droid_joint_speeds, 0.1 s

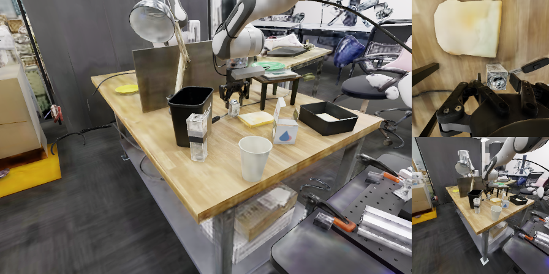R joints 6 56 -17 -78 19 133 -7, 727 -85 49, 0 0 -100, 19 98 0, 65. Camera 9 565 444, 71 -49 -50, -58 -82 -3

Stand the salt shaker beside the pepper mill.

[0.00, 0.00, 0.00, 0.00, 0.00, 0.00, 0.00, 0.28]
